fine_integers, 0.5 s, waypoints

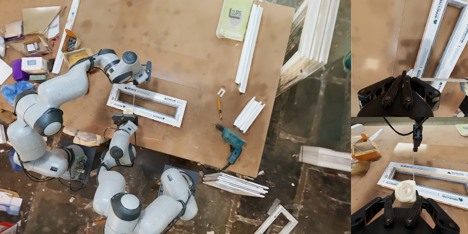R 339 45 116, 61 15 -77, 17 -98 -6, 62. L 576 46 112, -1 6 -100, -99 -16 0, 2. Camera 254 -266 1436, 10 2 -99, 22 -97 1
33883,4549,11573,-28480,-2062,-10045,6183,57626,4644,11238,-23691,20064,706,208

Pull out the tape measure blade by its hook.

31376,4847,7899,-29021,-15,-10203,2250,54705,1152,7467,-22133,21751,624,0
